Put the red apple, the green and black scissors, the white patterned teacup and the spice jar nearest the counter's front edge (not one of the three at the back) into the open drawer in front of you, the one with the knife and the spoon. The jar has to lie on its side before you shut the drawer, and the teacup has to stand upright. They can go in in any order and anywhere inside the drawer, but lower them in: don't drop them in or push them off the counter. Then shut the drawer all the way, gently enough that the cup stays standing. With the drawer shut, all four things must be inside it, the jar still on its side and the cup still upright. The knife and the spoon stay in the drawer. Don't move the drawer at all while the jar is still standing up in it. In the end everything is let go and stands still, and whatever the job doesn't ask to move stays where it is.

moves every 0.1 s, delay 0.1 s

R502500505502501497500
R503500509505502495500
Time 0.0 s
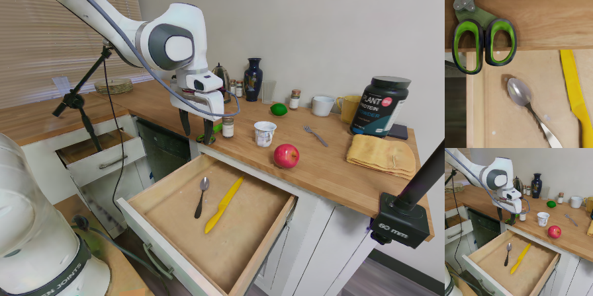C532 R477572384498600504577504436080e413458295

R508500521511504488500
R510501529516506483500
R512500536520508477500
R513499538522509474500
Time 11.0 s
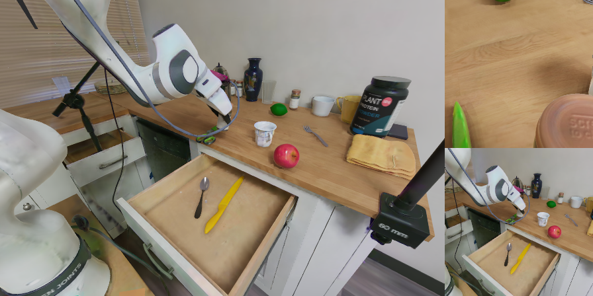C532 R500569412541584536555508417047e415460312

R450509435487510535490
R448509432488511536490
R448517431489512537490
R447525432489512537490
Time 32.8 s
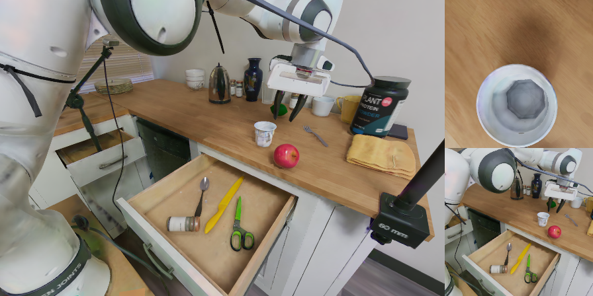C532 R551563401480598498597520511051e470489329

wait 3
R499506506
R498511514
R495523526
R493532536
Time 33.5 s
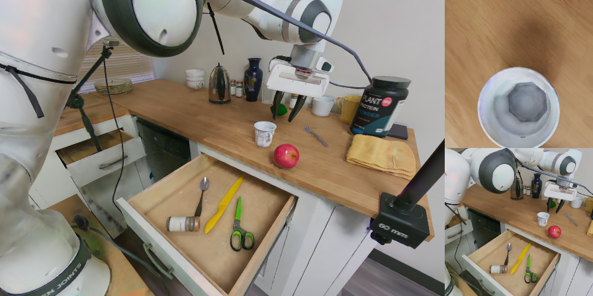C532 R550564402479598498597521511051e470490330

R494536531
R497537523500502497500
R501531513500502496500
R503525505500502496500
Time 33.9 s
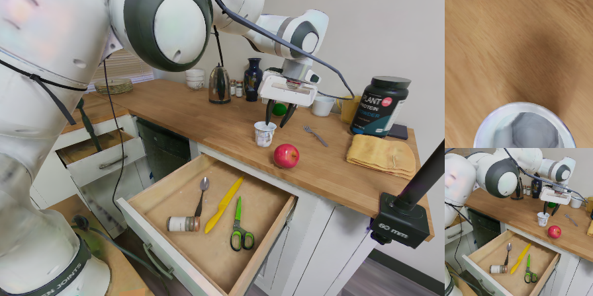C532 R547574410477597498596523513051e472495334

R502515502500502496500
R502508500499502496500
R502504500499502496500
R503502500499502496500
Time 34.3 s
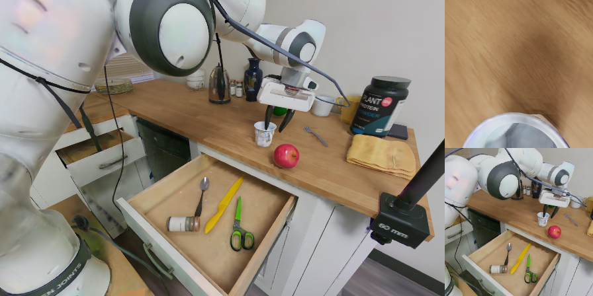C532 R547578411477597498596523513051e472496334

R503502500499502496500
R503502500499502496500
R503502500499502496500
R503502500499502496500
R502503499499502497500
R500502498499501497500
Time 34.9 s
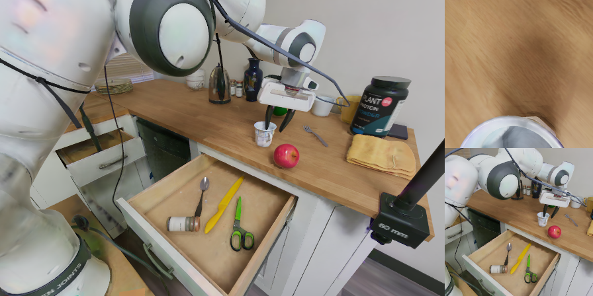C532 R548579411478597499597522512051e472496334

R499500497
R499498496
R499497496
R499497496
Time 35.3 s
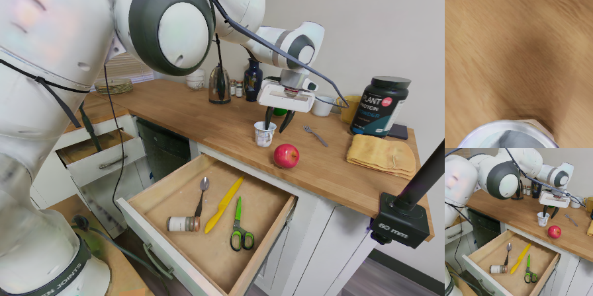C532 R548580412479598499597521511051e472496334

R499498496
R499499497
R500499497
R500499497
